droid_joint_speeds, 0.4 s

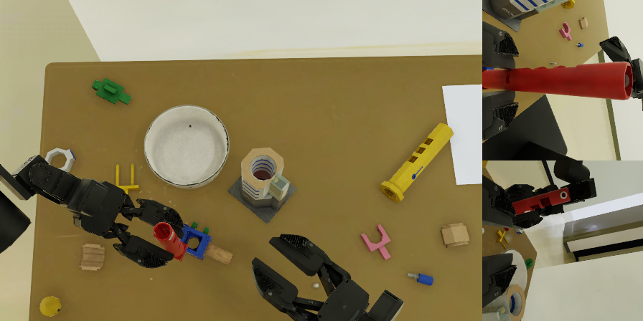R joints 48 -37 13 -129 -21 -14 14, 258 -68 233, 70 70 -12, 68 -71 -19, 33. L joints -44 52 -72 -87 28 -17 -72, 298 86 161, -42 -75 -50, -87 49 0, 27. Camera 154 -16 1156, 27 -3 -96, -10 -100 0

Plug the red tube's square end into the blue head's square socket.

[0.00, 0.00, 0.00, 0.00, 0.00, 0.00, 0.00, 0.59, 0.02, -0.20, 0.04, 0.21, -0.06, -0.01, -0.03, 1.00]
